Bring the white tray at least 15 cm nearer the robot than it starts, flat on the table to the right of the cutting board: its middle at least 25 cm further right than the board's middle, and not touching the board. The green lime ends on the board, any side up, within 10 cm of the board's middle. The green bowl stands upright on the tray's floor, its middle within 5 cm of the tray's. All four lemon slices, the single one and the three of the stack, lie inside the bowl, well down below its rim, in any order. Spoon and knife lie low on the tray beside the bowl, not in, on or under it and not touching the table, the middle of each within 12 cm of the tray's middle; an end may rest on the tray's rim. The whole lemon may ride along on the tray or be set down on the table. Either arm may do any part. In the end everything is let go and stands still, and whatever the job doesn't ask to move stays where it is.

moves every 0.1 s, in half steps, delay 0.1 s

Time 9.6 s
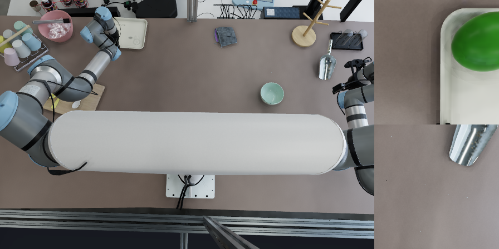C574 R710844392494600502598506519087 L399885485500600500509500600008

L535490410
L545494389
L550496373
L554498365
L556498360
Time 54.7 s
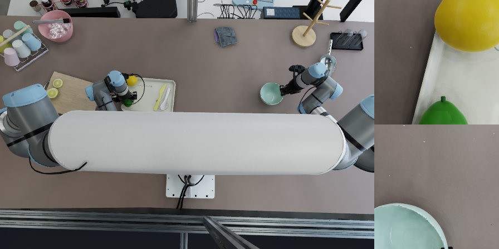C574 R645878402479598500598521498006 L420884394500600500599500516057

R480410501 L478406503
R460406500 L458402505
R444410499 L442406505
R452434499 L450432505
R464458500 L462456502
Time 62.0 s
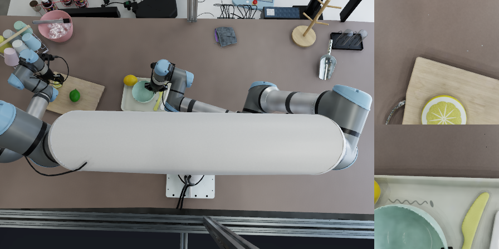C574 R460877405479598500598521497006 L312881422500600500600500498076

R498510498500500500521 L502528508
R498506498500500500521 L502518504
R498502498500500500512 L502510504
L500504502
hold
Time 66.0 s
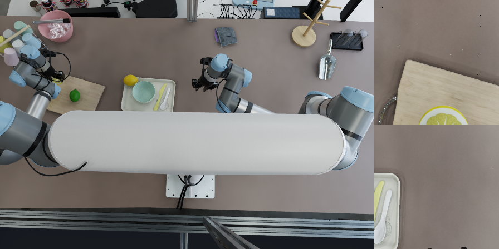C574 R524849397478598500598522498040 L318873422500600500600500497059

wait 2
L524484497
L550468493
L597452486
L637442480
L675446473
L699454470
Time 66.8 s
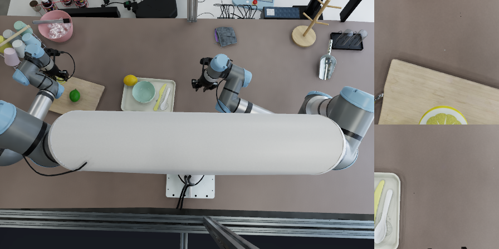C574 R524849397478598500598522498040 L328868422500600500600500497059

L714468467
L720480465
L724490464
L728494466
L730496466
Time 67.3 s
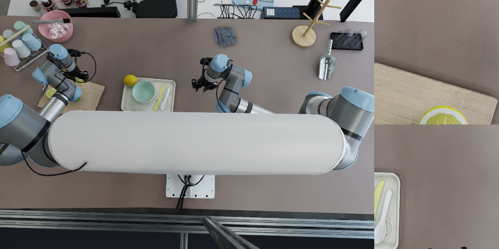C574 R524849397478598500598522498040 L359863417499600500600501497059

L730498466
L730498466
L730498466
L730498466
L730498464
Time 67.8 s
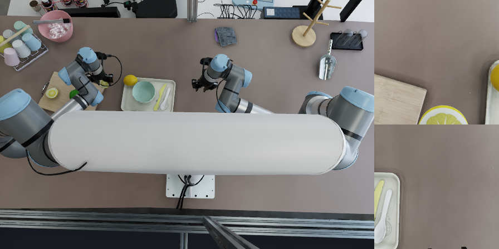C574 R524849397478598500598522498040 L394863413499600500600501497059

L730500464
L732500464
L716514467
L701528470
L649546477
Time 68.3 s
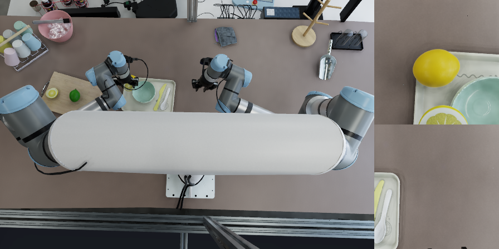C574 R524849397478598500598522498040 L428864408500600500600500497059

L601564484
L559554488
L534540494
L516524497
L508512498
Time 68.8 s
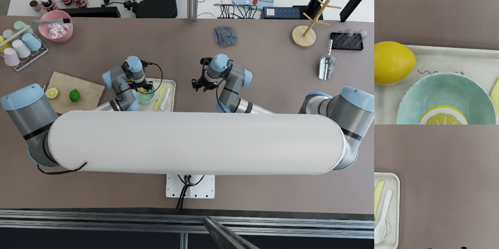C574 R524849397478598500598522498040 L443871406500600500600500497059

L504506498
hold
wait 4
L500520502
L500540504
L500558504
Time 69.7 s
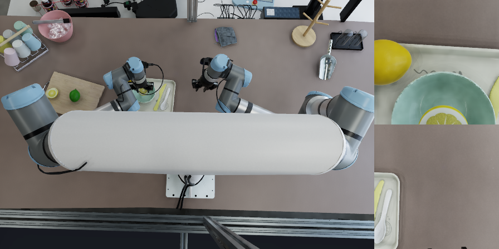C574 R524849397478598500598522498040 L444873405500600500600500497059

L500568502
L500564502
L500556500
L500544500
L500532500
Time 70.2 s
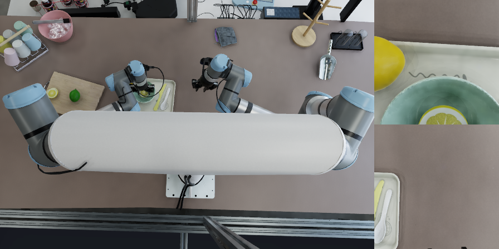C574 R524849397478598500598522498040 L444882406500600500600500497059

L500520500500500500514
L500512500500500500509
L500506500500500500509
L500502500500500500509
L500470500500500500506
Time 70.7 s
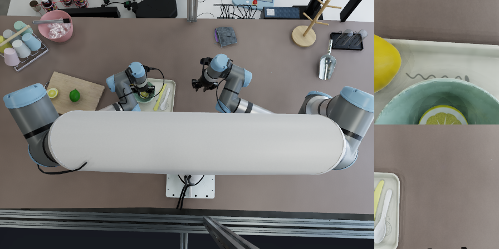C574 R524849397478598500598522498040 L444885406500600500600500497065

L500440500
L484392501
L466354502500498498500
L418358499500492500500
L378372497500484500500
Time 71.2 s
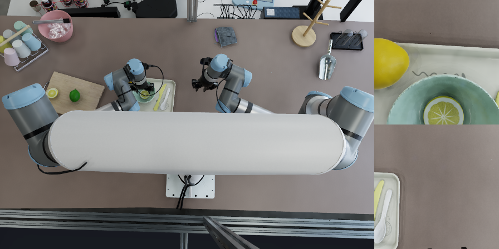C574 R524849397478598500598522498040 L443875406500600500600500497067

L333410496500472500500
L303444494500462500500
L283470493500452500508
L273486494500444500508
L267494492500440500512
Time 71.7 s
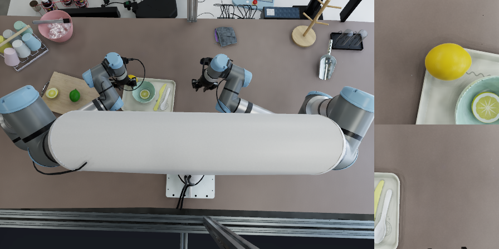C574 R524849397478598500598522498040 L419862406500600500599500512067

L265498492500438500512
L265500492500436500509
L261502492500436500507
L261502492500436500508
L261502490500436500507
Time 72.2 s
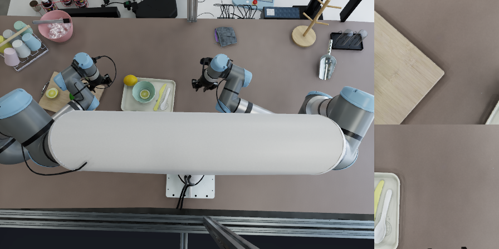C574 R524849397478598500598522498040 L384862405500600500590500543081

L261504490500436500505
L263506490500436500505
L263518490500436500500
L265528490502438500500
L273550490502446500500
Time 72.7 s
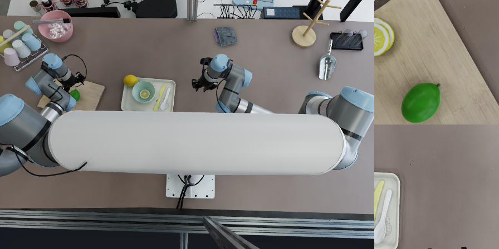C574 R524849397478598500598522498040 L348864404500600500571501570088

L281570489500454500500
L313576489500466498500
L343578491500476498500
L393558494500486498500
L434538498500492500500
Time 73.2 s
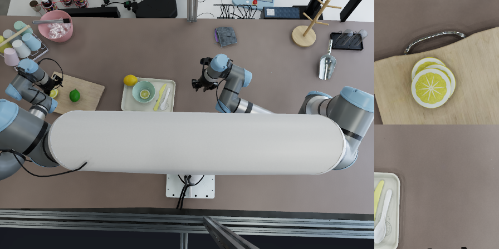C574 R524849397478598500598522498040 L318873403500600500554500584088

L464520498
L484508499
L492502500
hold
hold
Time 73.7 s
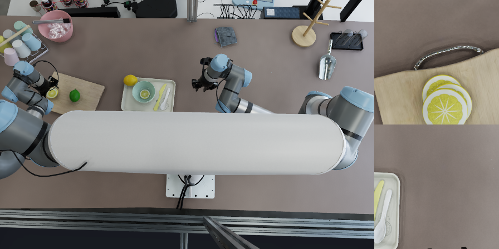C574 R524849397478598500598522498040 L312877403500600500552500585088

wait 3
L487508509500490500500
L471518520500478500500
L458530529500466500500
L448538533500458500500
L456540529500464500500
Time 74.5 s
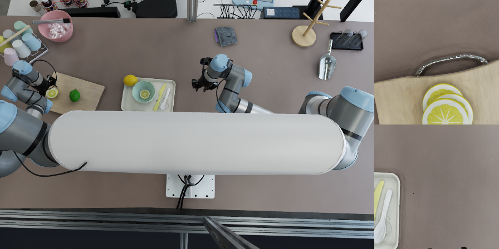C574 R524849397478598500598522498040 L309879405500600500546500589088

L465542522500474500500
L479536513500486498500
L488530507500492498500
L496522502
L500514500
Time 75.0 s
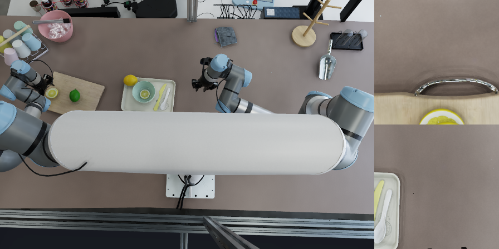C574 R524849397478598500598522498040 L304884408500600500534500594088

L502510500
L502506498
L502504498
hold
hold
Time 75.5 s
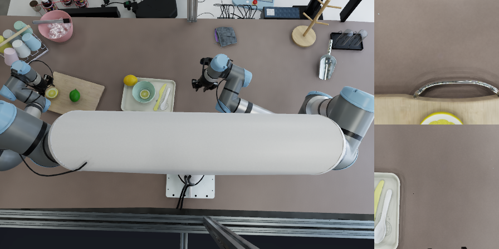C574 R524849397478598500598522498040 L304886408500600500533500594088

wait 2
L500500500500500500460
L498500500500500500460
L498500500500500502460
hold
L498500502500500500460
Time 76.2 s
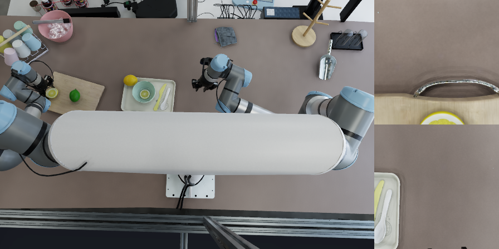C574 R524849397478598500598522498040 L304886408500600500533500594066

L500500500500500500460
L500500500500500500460
L500500500500500500460
L500474500
L502450500
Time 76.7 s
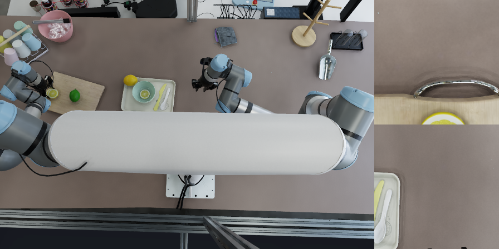C574 R524849397478598500598522498040 L304886408500600500533500594059

L524424501
L542406499
L542422499
L532444498
L520466499
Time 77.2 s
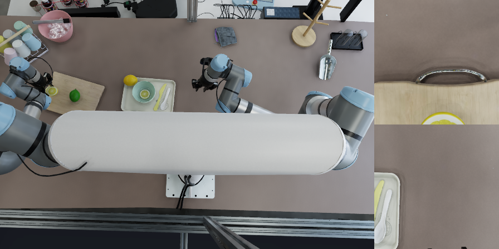C574 R524849397478598500598522498040 L307876408500600500533500594059

L510482497
L504490500
L502494500
hold
hold
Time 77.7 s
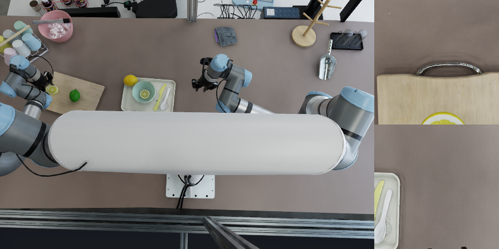C574 R524849397478598500598522498040 L309873408500600500533500594059

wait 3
L526486498
L552470499
L604454498
L648442497
L686448497
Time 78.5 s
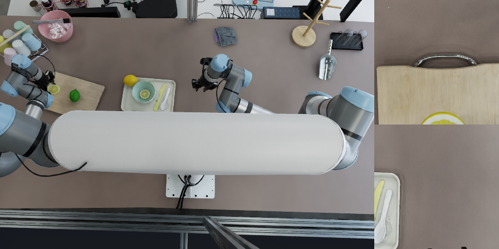C574 R524849397478598500598522498040 L315869408500600500533500594059

L712456497
L728470496
L736482494
L740490496
L744496495
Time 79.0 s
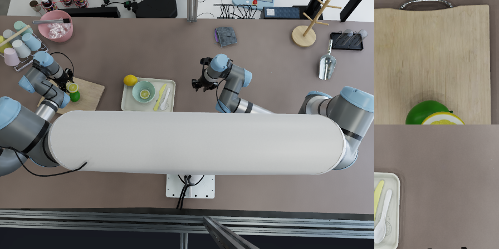C574 R524849397478598500598522498040 L345864408500600500533500594059

L744498495
L744500495
L744500495
L744500495
L744500495
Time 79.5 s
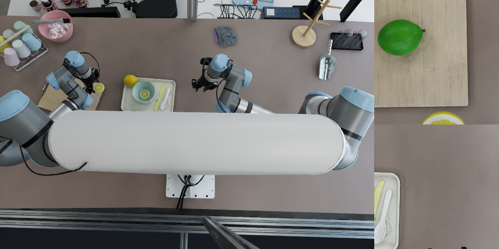C574 R524849397478598500598522498040 L382863408500600500533500594059

L744498495
L746498493
L746500493
L732514494
L716526493
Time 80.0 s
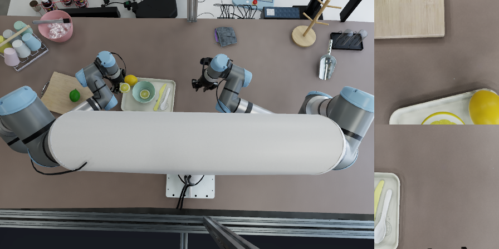C574 R524849397478598500598522498040 L418863407500600500533500594059

L662550494
L614566495
L570556496
L538542498
L520524499
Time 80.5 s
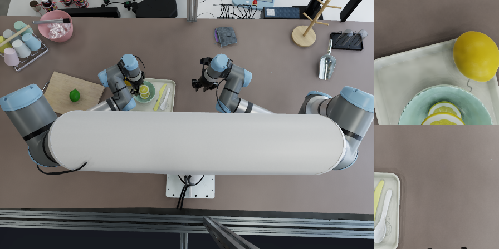C574 R524849397478598500598522498040 L440870407500600500533500594059

L510514499
L506508500
L504504500
L504502500
hold
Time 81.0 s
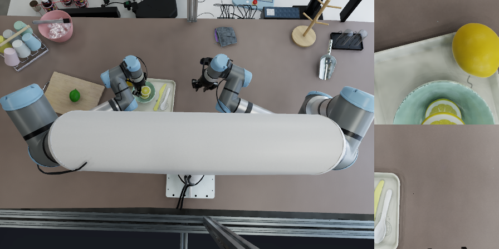C574 R524849397478598500598522498040 L442872407500600500533500594059

hold
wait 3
L498524500
L496550502
L496564502
L496570502
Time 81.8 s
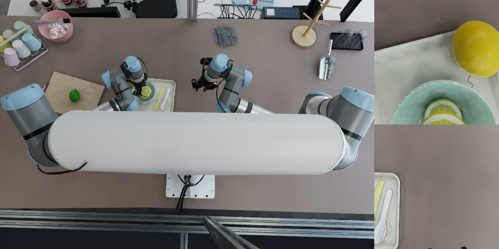C574 R524849397478598500598522498040 L442875407500600500533500594059

L498560500
L500550500
L500534500500500500514
L500520500500500500509
L500510500500500500509
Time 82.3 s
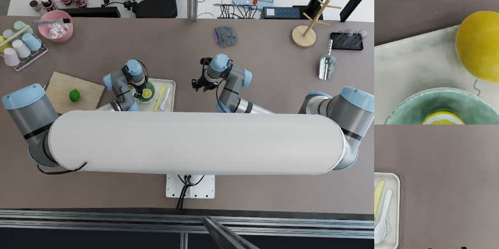C574 R524849397478598500598522498040 L442883407500600500533500594059

L500504500500500500509
L500476500500500500506
L500450500
L498402496
L492362494
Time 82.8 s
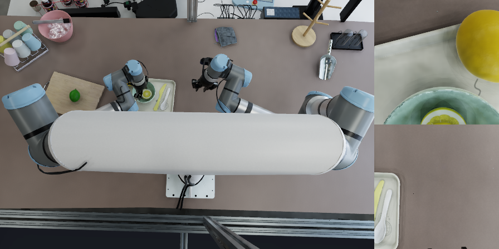C574 R524849397478598500598522498040 L442882407500600500533500594068

L470340472
L451330451
L423346418
L400366396
L393392388
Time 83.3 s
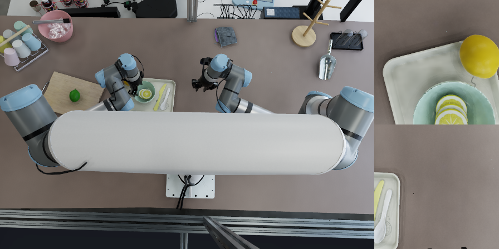C574 R524849397478598500598522498040 L437860402500600500533500594068

L393412388
L421440417
L447460445
L470478468
L485488485
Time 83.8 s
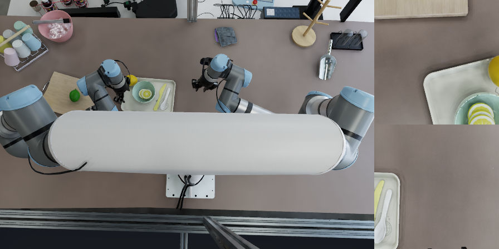C574 R524849397478598500598522498040 L424848388500600500533500594068

L492494492
L496496496
L498498498
hold
hold
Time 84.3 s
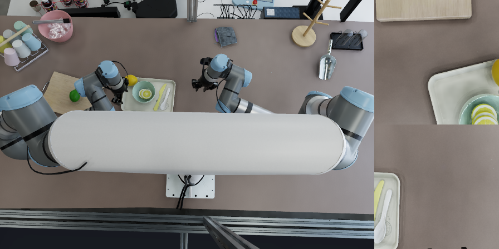C574 R524849397478598500598522498040 L423847386500600500533500594068

hold
hold
hold
hold
hold
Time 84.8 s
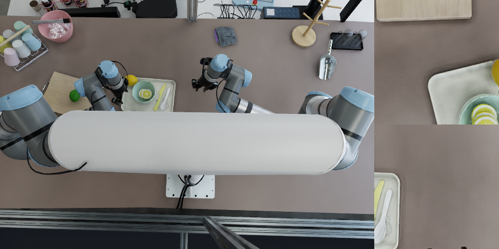C574 R524849397478598500598522498040 L423847386500600500533500594068

hold
hold
hold
hold
hold
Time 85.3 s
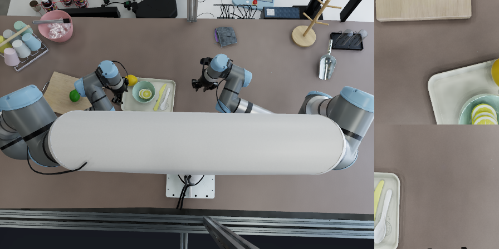C574 R524849397478598500598522498040 L423847386500600500533500594068

hold
hold
hold
hold
hold
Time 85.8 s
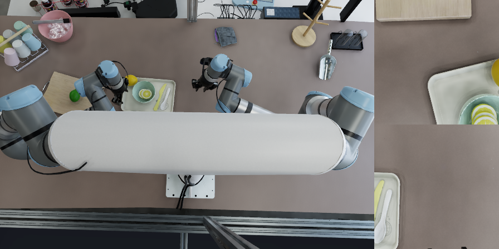C574 R524849397478598500598522498040 L423847386500600500533500594067

done
